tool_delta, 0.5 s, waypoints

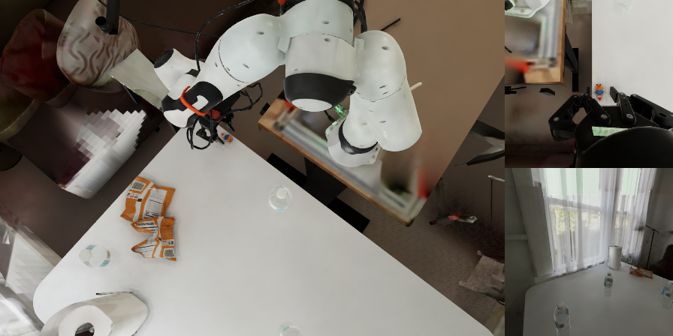R -90 1120 431, 41 87 -26, -61 4 -79, 50. Camera 1145, 0 96 27, 100 0 0

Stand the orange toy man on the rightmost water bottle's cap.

R499500511500497497501
